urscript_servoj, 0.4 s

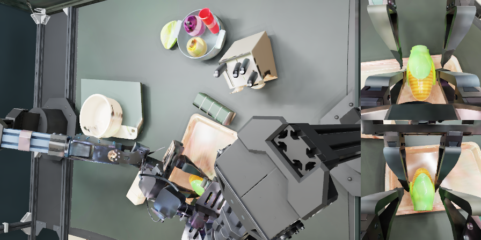R joints 42 10 39 -65 49 118, -133 -107 50, 32 59 -75, 88 -47 1, 55. L joints -7 29 13 -81 16 97, -124 -95 32, -36 -65 -67, -87 49 0, 41. Camera 0 -500 746, 4 55 -84, 4 -84 -55
servoj([0.7301, 0.1804, 0.6789, -1.1259, 0.8492, 2.0569]) # right
rq_move(0) # right
servoj([-0.1208, 0.5091, 0.2307, -1.4073, 0.2802, 1.7015]) # left
rq_move(66) # left

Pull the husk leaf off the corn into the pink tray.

servoj([0.7345, 0.1716, 0.6793, -1.1304, 0.8441, 2.0579]) # right
rq_move(67) # right
servoj([-0.1189, 0.5115, 0.2302, -1.3929, 0.2742, 1.6850]) # left
rq_move(97) # left
